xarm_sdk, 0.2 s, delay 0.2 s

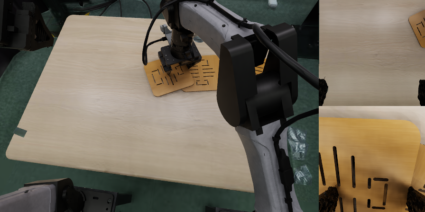R 437 4 20, 4 5 -100, 45 -90 -3, 72. L 270 272 306, 45 -1 -89, -1 -100 0, 94. Camera 55 -12 547, 41 10 -91, 13 -99 -5
right.set_servo_cartesian([437.2, 4.1, 19.6, -178.5, -3.1, 26.4])
right.set_gripper_position(648)
left.set_servo_cartesian([270.4, 272.2, 305.6, 179.9, -26.6, -0.6])
left.set_gripper_position(850)

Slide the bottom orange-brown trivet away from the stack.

right.set_servo_cartesian([417.2, 45.0, 11.6, -177.5, -3.2, 33.5])
right.set_gripper_position(647)
left.set_servo_cartesian([270.3, 272.1, 305.6, 179.9, -26.6, -0.7])
